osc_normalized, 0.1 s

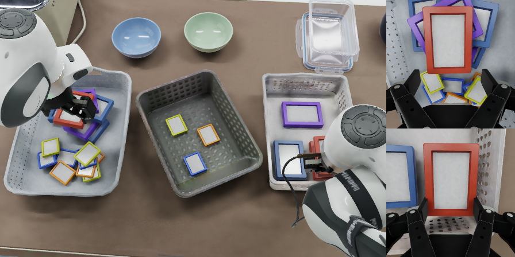R 376 -286 50, 24 -18 -95, 5 -98 20, 66. L 441 330 91, 10 8 -99, -11 -99 -9, 87. Camera 11 -2 858, 48 4 -88, 8 -100 -1

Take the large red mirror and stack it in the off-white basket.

[0.000, 0.000, 0.000, 0.000, 0.000, 0.000, -0.15, 0.004, 0.001, 0.002, 0.000, 0.000, 0.000, -0.99]
